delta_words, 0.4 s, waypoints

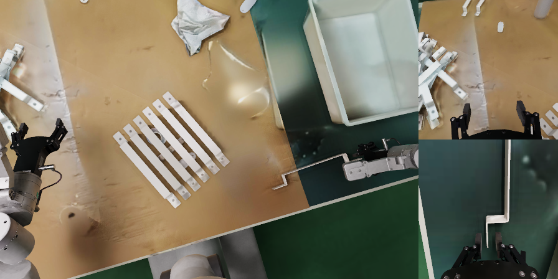R 474 845 -1, -13 99 -4, -32 -1 95, 20. L -342 671 69, -11 60 80, 99 0 14, 71. Camera 874, 4 100 6, 100 -4 0

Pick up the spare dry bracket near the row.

R down 8 tipaway 0 close 20
